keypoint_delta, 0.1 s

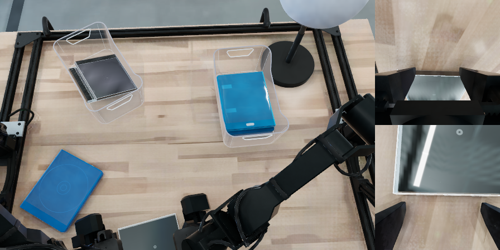R -1 794 54, -46 88 -12, -26 0 97, 71. L -173 795 27, 42 89 14, -31 -1 95, 67. Camera 808, -1 91 41, 100 1 0

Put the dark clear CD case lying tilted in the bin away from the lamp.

R492498499499501504502501496 L504500502502500495499500504
